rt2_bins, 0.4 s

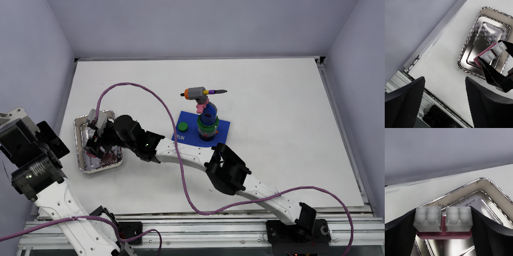R 288 387 127, 22 97 -13, 97 -23 0, 70. L 166 444 274, 59 49 -64, 64 -77 0, 59. Camera -155 47 969, 50 -1 -87, -1 -100 1

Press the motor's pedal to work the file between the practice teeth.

0 128 128 127 127 128 128 169 128 128 128 128 128 128 78
